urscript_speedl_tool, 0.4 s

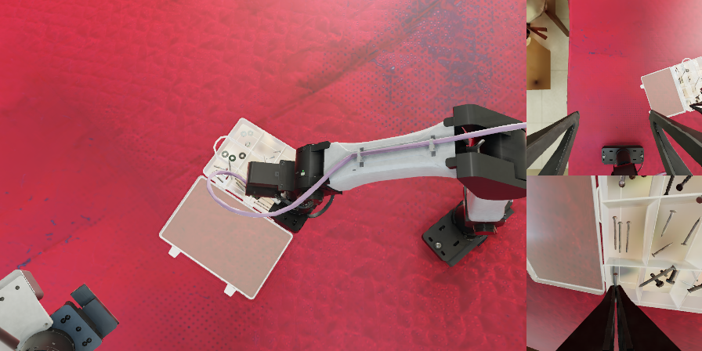R 52 880 175, -10 99 -13, 55 17 82, 2. L -273 625 -20, -26 90 35, 78 -2 63, 90. Camera 923, 0 96 29, 100 0 0

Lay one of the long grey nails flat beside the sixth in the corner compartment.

speedl(in_tool([0.002, 0.002, 0.020, -0.01, -0.02, 0.00]), a=5) # right
rq_move(255) # right
speedl(in_tool([0.000, 0.000, 0.000, 0.00, 0.00, 0.00]), a=5) # left
rq_move(0) # left
